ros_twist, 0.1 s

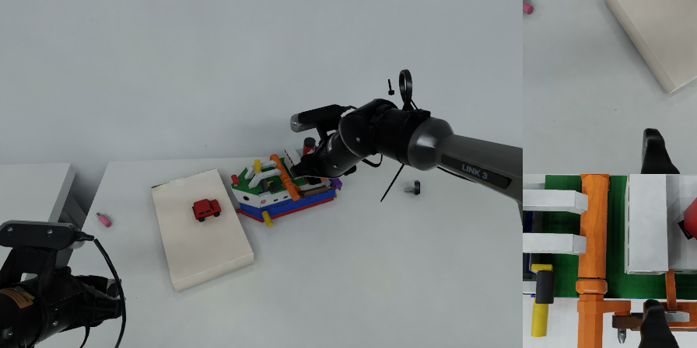R 468 -66 127, 45 15 -88, 33 -94 1, 41. L 224 261 175, 60 -8 -79, -13 -99 0, 33. Camera 37 36 585, 68 1 -73, -1 -100 -3

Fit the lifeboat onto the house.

right_twist: {linear: {x: 0.018, y: 0.007, z: -0.007}, angular: {x: 0.00, y: 0.00, z: 0.00}}
right_gripper: {position: 0.000}
left_twist: {linear: {x: 0.000, y: 0.000, z: 0.000}, angular: {x: 0.00, y: 0.00, z: 0.00}}
left_gripper: {position: 0.034}
